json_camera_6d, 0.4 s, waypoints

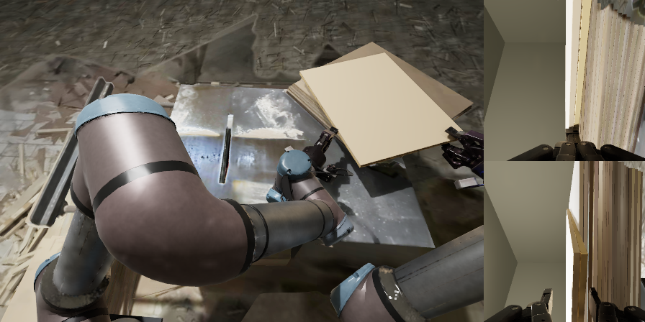R 629 -77 770, -56 -68 46, 3 54 84, 44. L 292 -95 798, 62 -67 40, 3 53 84, 0. Camera 759, -3 -54 -84
{"right": {"position": [0.629, -0.077, 0.770], "rotation": [0.826, -0.487, 0.285, 0.031, 0.543, 0.839], "gripper": 0.044}, "left": {"position": [0.292, -0.095, 0.798], "rotation": [0.780, 0.516, -0.353, 0.028, 0.535, 0.845], "gripper": 0.000}}

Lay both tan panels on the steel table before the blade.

{"right": {"position": [0.631, -0.077, 0.772], "rotation": [0.825, -0.488, 0.286, 0.030, 0.543, 0.839], "gripper": 0.034}, "left": {"position": [0.304, -0.098, 0.801], "rotation": [0.787, 0.509, -0.349, 0.030, 0.534, 0.845], "gripper": 0.031}}
